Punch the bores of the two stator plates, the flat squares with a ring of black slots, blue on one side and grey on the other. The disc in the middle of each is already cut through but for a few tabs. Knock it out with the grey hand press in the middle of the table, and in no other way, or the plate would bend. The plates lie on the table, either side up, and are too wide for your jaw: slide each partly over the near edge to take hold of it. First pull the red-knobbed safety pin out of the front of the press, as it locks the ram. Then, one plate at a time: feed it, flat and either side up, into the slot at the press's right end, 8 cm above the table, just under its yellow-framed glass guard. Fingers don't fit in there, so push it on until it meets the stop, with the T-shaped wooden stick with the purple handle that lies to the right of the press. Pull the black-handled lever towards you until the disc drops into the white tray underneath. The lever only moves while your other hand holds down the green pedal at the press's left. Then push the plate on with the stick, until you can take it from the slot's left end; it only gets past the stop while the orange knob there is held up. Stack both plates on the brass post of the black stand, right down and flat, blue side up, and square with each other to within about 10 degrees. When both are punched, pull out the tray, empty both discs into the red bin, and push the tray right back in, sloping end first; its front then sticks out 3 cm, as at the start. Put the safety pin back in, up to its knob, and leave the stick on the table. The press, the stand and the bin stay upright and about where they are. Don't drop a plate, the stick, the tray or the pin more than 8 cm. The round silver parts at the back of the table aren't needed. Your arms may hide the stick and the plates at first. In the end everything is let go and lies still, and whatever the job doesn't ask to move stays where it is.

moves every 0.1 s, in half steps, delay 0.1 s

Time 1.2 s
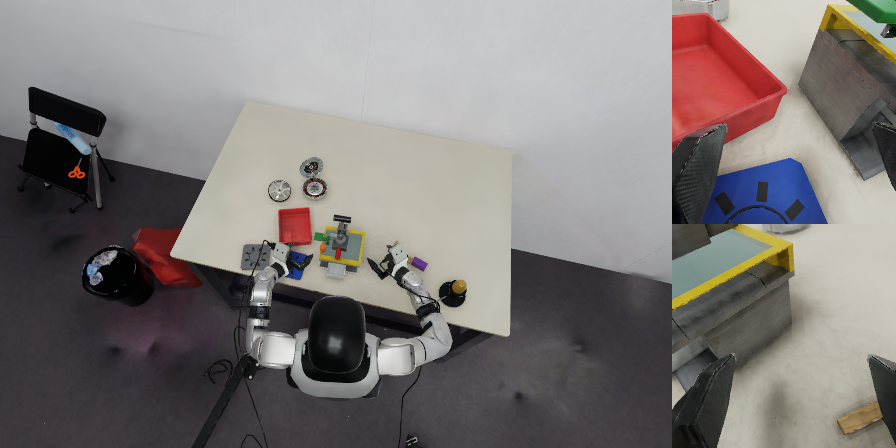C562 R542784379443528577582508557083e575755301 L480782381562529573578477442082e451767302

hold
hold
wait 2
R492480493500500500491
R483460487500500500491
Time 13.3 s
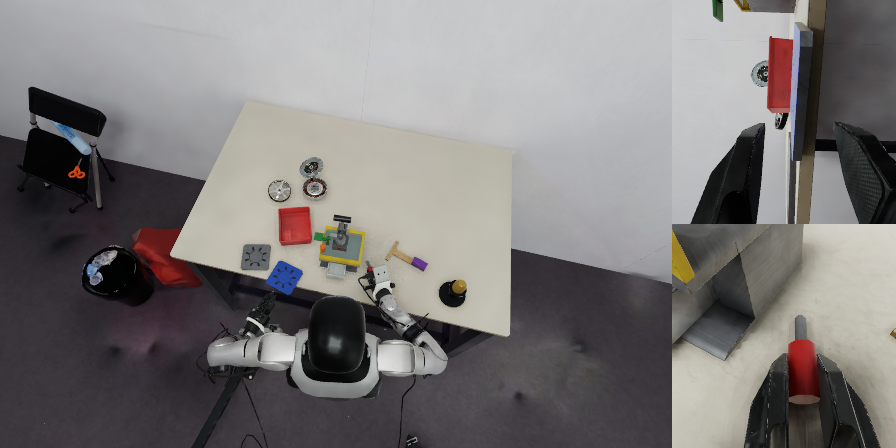C562 R536795367473537589596501528017e572762290 L456795347551499586503600500038e431751292

L494508492
L494508492
L496506494
L498504496
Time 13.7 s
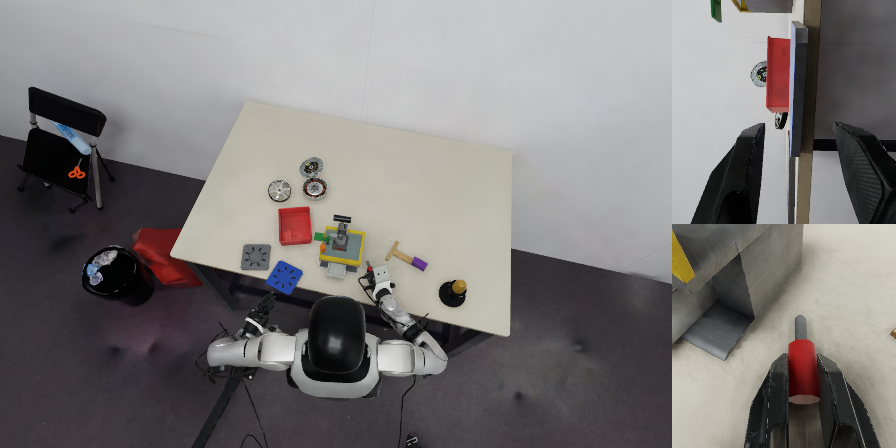C562 R536795367473537589596501528017e572762290 L456795346551500586501600500038e431751292

L498502498
hold
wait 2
L507500514
L514502529
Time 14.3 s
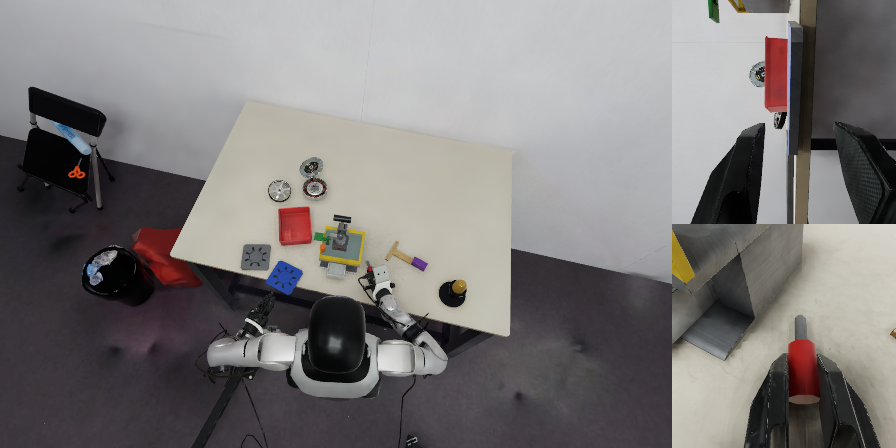C562 R536795367473537589596501528017e572762290 L456795346551500586500600500038e432752293

L521502543
L523502547
L518500539
L512498531
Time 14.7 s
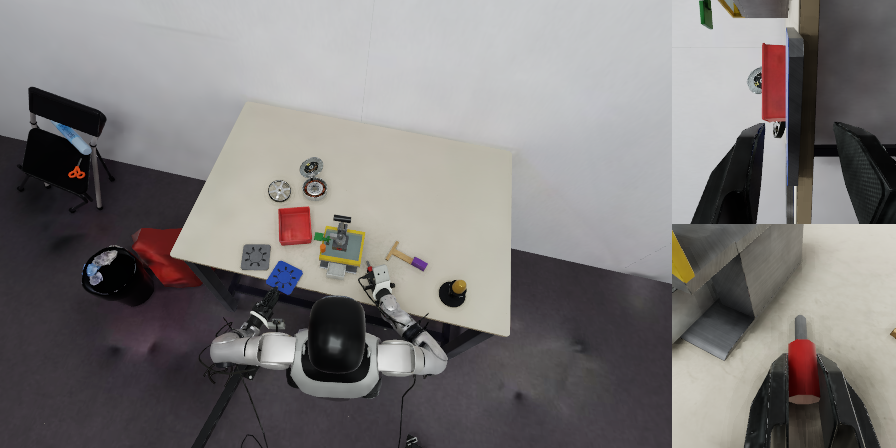C562 R536795367473537589596501528017e572762290 L460796353553501585500600499038e433753295

L503496522
L499496514
L499496510502496498462
L498496508502496498462
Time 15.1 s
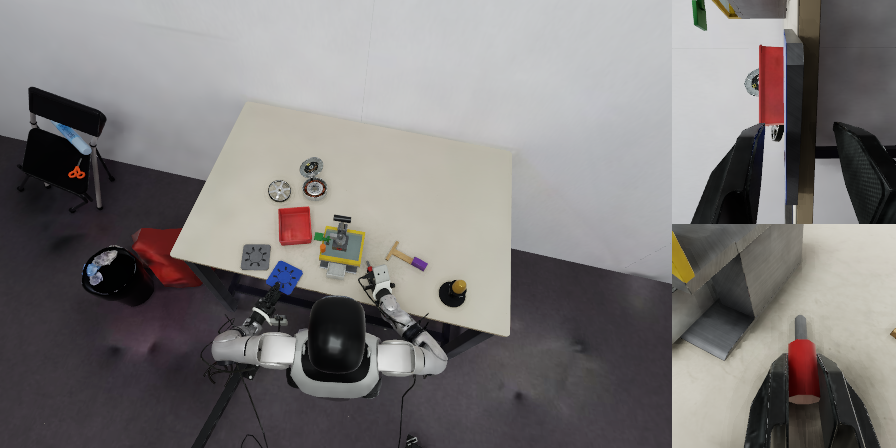C562 R536795367473537589596501528017e572762290 L461796354552502585499600499023e433754296

L498494508502496498477
L498502508498498500495
L498502506498498500495
L498502502498498500495
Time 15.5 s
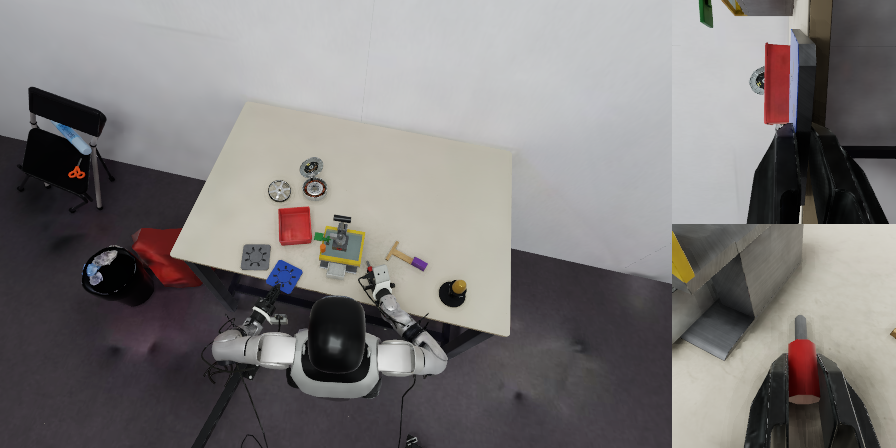C562 R536795367473537589596501528017e572762290 L461795355552499586501600501007e433753296

R498500500500500500528 L500486500
R500500500500500500528 L500472498
R500500500500500500522 L504460494502502498495
R498500500500500500505 L508450496506504496495
